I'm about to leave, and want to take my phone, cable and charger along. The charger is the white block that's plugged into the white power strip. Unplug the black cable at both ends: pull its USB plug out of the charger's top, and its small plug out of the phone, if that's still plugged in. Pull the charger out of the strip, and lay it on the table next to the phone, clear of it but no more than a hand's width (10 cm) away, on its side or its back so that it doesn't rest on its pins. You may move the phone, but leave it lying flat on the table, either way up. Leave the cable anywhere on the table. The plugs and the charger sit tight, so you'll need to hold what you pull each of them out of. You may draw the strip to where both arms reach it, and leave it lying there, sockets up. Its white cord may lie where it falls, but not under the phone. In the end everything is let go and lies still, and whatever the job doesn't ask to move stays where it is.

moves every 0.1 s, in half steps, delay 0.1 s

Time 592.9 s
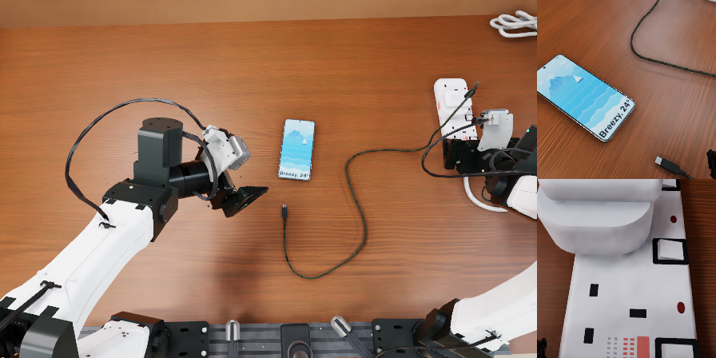C571 R601691340498564577600501502087 L487661313579552533543492410087

R493520508
R493514503
R495510501
R495506501
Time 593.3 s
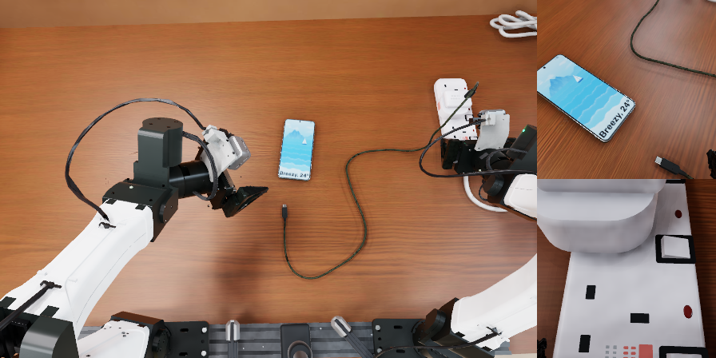C571 R601692340498564577600501502087 L487661313579552533543492410087

R495506501
R493508500
R493508500
R496506500
R499504497
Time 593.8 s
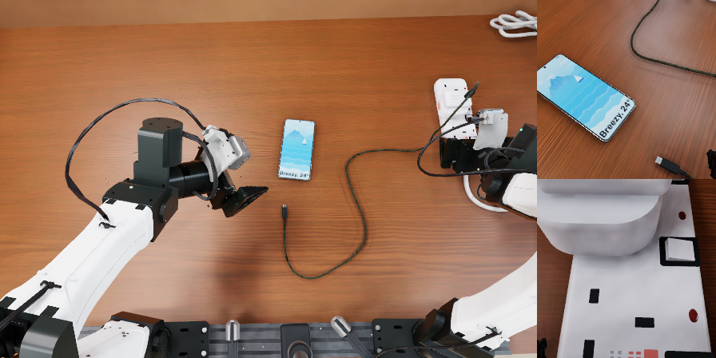C571 R600693341499565576600501501087 L487661313579552533543492410087

R499504497
R499504497
R497504498
R497502498
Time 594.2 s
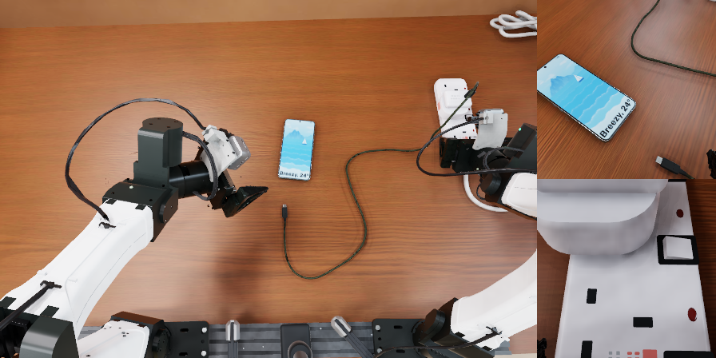C571 R600693341499565576600501500087 L487661313579552533543492410087

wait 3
R499502497500500500460 L506502501501504498500
R499502497500500500460 L513504501501508498500
R499502497498500499460 L528508503502516497500
R499502497498500499460 L545508504505526496500
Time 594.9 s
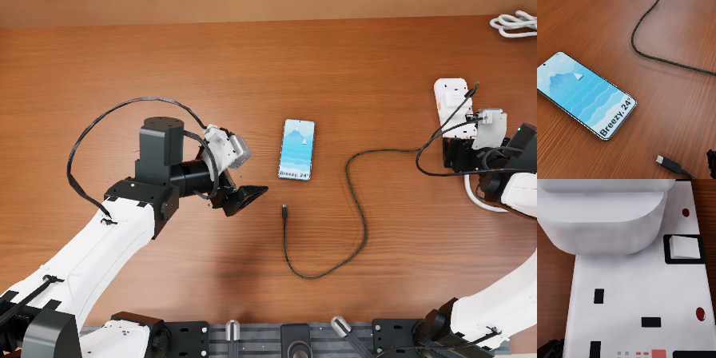C571 R600693341499565576600501500069 L488662314579553532543490410087

R501502498498500499460 L556508501507534492500
L566508495508540491500
R494502491500494500490 L568506492509542489500
R485502486500488500490 L568506492511542490500
